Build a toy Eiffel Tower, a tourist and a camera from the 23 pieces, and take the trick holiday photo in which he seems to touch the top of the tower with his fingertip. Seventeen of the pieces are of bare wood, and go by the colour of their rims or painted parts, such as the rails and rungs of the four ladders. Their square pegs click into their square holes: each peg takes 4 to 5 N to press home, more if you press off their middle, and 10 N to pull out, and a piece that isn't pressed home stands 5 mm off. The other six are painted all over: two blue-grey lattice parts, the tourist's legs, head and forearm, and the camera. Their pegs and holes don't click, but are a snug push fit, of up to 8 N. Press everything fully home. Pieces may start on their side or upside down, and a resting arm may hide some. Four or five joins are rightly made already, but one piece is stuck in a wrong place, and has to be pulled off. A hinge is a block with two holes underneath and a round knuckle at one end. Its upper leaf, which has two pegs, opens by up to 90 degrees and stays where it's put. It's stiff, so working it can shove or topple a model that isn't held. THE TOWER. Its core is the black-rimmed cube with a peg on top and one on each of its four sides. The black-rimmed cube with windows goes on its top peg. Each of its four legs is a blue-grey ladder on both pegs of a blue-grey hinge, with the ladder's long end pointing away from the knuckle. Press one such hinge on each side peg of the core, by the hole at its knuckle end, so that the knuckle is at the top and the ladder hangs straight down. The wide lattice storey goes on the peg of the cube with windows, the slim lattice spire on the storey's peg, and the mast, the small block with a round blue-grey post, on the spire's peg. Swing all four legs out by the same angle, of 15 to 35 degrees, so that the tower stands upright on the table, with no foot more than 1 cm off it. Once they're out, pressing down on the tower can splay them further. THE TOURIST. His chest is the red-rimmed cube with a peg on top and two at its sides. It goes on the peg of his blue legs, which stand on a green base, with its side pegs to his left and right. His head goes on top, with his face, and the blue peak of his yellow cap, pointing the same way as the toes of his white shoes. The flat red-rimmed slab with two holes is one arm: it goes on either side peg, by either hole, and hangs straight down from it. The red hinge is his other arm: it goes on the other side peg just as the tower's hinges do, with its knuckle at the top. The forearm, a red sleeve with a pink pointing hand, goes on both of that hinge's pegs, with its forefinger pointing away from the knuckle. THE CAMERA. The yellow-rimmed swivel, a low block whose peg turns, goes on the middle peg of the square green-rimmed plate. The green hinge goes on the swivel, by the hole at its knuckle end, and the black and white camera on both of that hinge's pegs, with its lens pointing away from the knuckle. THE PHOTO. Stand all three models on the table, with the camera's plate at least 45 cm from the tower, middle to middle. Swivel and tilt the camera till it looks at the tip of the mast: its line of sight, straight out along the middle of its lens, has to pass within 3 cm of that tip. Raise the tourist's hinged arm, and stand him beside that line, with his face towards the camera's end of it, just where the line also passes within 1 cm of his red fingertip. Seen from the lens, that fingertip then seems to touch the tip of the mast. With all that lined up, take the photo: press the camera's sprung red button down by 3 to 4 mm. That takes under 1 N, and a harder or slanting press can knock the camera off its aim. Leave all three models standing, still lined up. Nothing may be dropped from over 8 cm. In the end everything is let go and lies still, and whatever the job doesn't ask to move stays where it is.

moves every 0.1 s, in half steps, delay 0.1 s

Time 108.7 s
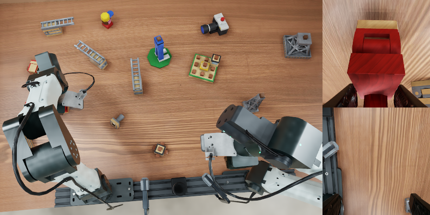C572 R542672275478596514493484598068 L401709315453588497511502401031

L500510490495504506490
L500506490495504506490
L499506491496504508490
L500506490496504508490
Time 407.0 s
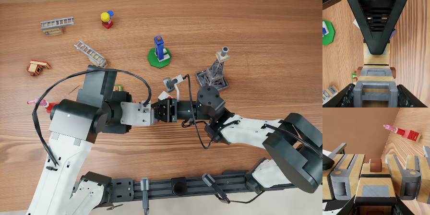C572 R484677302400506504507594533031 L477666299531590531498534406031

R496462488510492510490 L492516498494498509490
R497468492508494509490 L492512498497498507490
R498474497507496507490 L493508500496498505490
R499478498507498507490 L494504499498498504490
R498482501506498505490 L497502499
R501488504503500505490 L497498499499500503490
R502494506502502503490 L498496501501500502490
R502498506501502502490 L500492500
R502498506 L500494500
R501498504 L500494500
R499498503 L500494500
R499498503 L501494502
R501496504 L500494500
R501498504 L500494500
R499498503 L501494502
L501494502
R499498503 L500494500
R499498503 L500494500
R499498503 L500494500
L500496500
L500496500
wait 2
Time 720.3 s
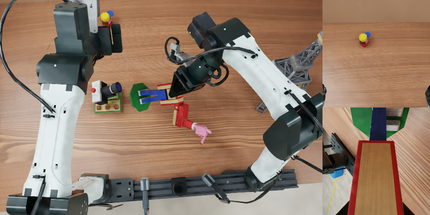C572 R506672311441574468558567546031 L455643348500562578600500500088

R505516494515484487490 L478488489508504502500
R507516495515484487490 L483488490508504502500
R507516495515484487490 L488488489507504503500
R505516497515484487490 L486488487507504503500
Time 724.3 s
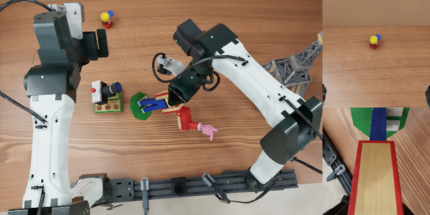C572 R506676306457585470548549573031 L447643346498559581600501501088

R502516489526460489490 L500494500
R503518491526460489490 L500494500
R504516492526460489490 L500494500
R505514494528458488490 L500496500
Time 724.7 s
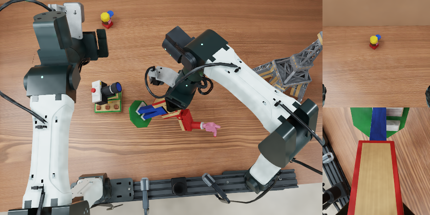C572 R505678303468591474530536588031 L447643346498559581600501501088

R507512495528458488490 L500496500
R505512497528458488490 L500496500
R506512498528458488490 L500496500
R507510500528458488490
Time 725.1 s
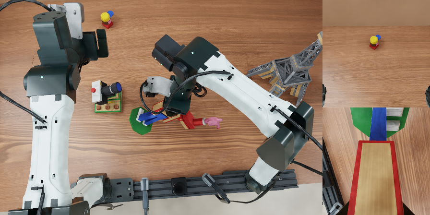C572 R505679301477595479513524596031 L447643345498559581600501501088

R507508500527458486490
R510506500527458486490
R508504502527458486490
R509504503527456486490
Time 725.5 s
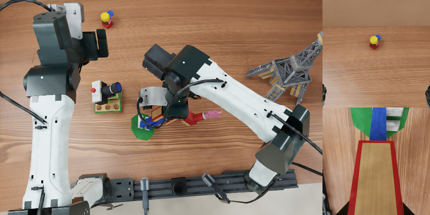C572 R505680299487598487489512599031 L447643345498559581600501501088

R508502504527456486490
R508500504527456486490
R508498504527458486490
R506498505527458486490
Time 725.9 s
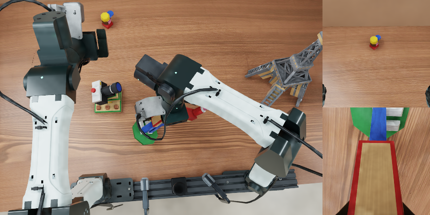C572 R504681297493600494469504595031 L447643345498559581600501501088

R507496507529458485490
R507494507527456483490
R508494509527456483490
R507492510529456482490
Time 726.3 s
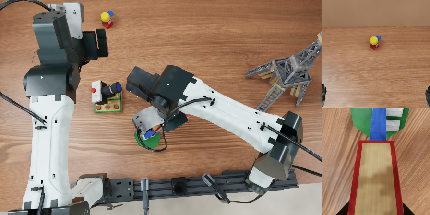C572 R503681295500600504445496584031 L447643345498558581600501501088

R507490510530458484490
R507490510530458484490
R508488512531458481490
R508488512531458481490
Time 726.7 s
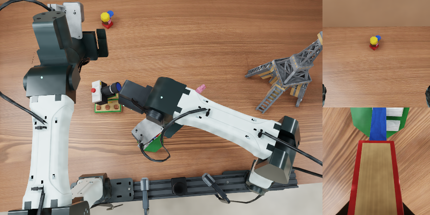C572 R502680294505599515427493568031 L447643345498558581600501501088

R506488513531458481490
R506488513531458481490
R506486513532458480490
R506486513532458480490
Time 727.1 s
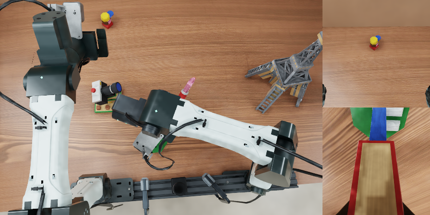C572 R501679293506596526415492551031 L447643345498558581600501501088

R508488512531460478490
R509492513530460477490
R509496513530462477490
R509498513530464477490
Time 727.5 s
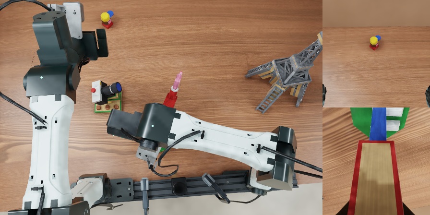C572 R499678292507593536405495531031 L447643345498558581600501501088

R513508515526474482490
R515516519521484485490
R518520519516492489490
R518518519516496491490
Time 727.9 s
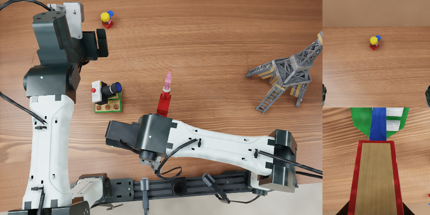C572 R498680292507590542402499519031 L447643345498558581600501501088

R516516516514498493490
R517508515513500494490
R516506516514500495490
R516510516514500495490
